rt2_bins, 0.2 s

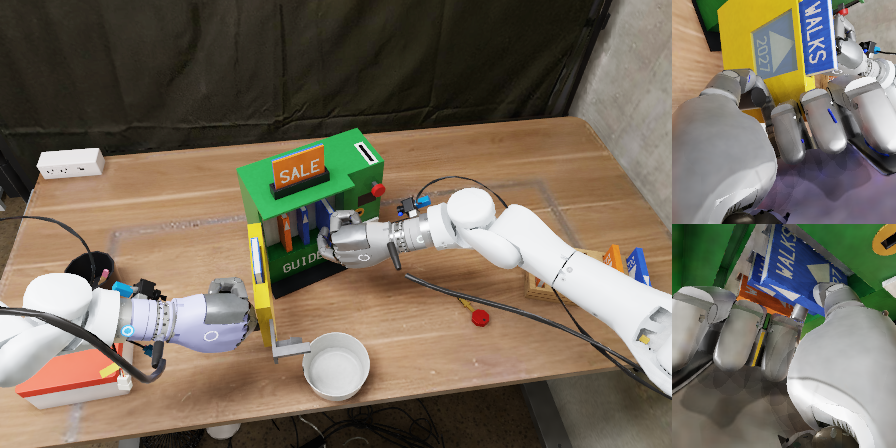R 631 -5 129, 91 34 -25, 34 -94 -4, 9, tips -57 -151 226, -55 -168 227, -30 -142 132, -9 -145 129, 10 -152 121. L 480 176 163, 83 -27 -48, -31 -95 0, 0, tips -46 170 207, -49 176 211, -24 157 120, -4 160 116, 15 165 107. Camera 35 94 876, 62 -11 -77, -18 -98 0

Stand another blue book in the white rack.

0 132 129 128 128 128 128 255 128 128 128 128 128 128 128 128 128 128 128 128 128 128 128 128 128 128 128 128 128 255 128 128 128 128 128 128 128 128 128 128 128 128 128 128 128
